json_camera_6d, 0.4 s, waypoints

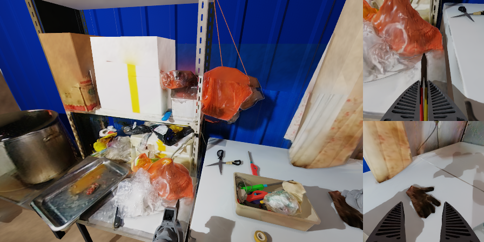R 678 310 542, 65 37 66, 55 36 -75, 97. L -32 450 649, 9 33 94, 99 7 -11, 16. Base. Camera 662, 1 -90 -44
{"right": {"position": [0.678, 0.310, 0.542], "rotation": [0.517, -0.856, -0.033, 0.555, 0.364, -0.748], "gripper": 0.097}, "left": {"position": [-0.032, 0.450, 0.649], "rotation": [0.100, -0.942, 0.320, 0.991, 0.066, -0.115], "gripper": 0.016}, "base": [0.000, 0.000, 0.000]}

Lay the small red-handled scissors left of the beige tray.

{"right": {"position": [0.678, 0.310, 0.542], "rotation": [0.516, -0.856, -0.033, 0.556, 0.364, -0.747], "gripper": 0.097}, "left": {"position": [-0.032, 0.432, 0.610], "rotation": [0.095, -0.951, 0.293, 0.991, 0.062, -0.119], "gripper": 0.000}, "base": [0.000, 0.000, 0.000]}
